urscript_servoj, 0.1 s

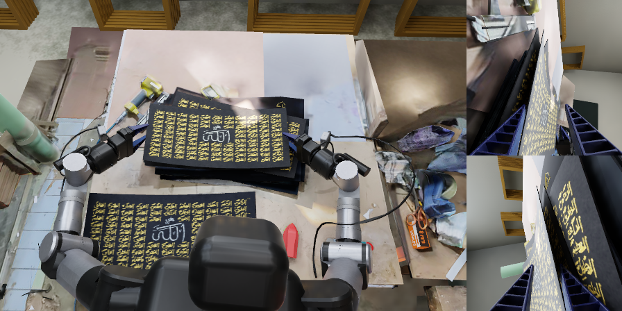R joints -38 -28 -3 -58 -94 51 -77, 595 -176 86, 72 62 -32, -24 -22 -95, 35. L joints -27 52 -5 -59 124 48 84, 564 337 121, 79 -53 -31, 25 -18 95, 55. Camera 3 -20 1156, 42 3 -90, 7 -100 0
servoj([-0.6625, -0.4866, -0.0457, -1.0046, -1.6347, 0.8888, -1.3446]) # right
rq_move(168) # right
servoj([-0.4691, 0.9062, -0.0957, -1.0211, 2.1707, 0.8314, 1.4608]) # left
rq_move(118) # left

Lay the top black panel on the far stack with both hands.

servoj([-0.6613, -0.4848, -0.0475, -1.0114, -1.6385, 0.8902, -1.3392]) # right
rq_move(165) # right
servoj([-0.4667, 0.9088, -0.0979, -1.0229, 2.1663, 0.8302, 1.4600]) # left
rq_move(115) # left
